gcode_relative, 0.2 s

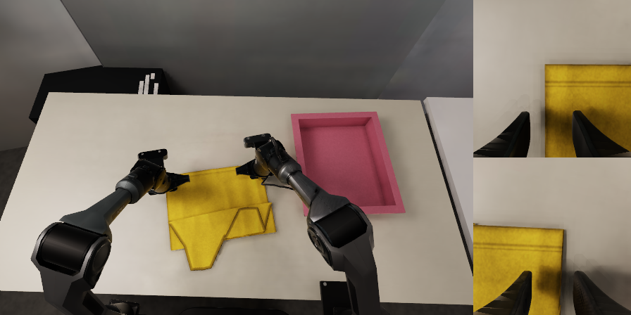R 423 -72 29, 19 3 -98, 20 -98 1, 32. L 366 224 31, 20 6 -98, 21 -98 -1, 33. Camera 62 -5 887, 43 1 -90, 3 -100 0

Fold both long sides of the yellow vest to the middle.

T1 G91 G1 X-0.5 Y0.0 Z-3.8 A0.0 B0.0 C0.0 S32.3
T2 G91 G1 X0.4 Y-0.4 Z-3.3 A0.0 B0.0 C0.0 S32.4
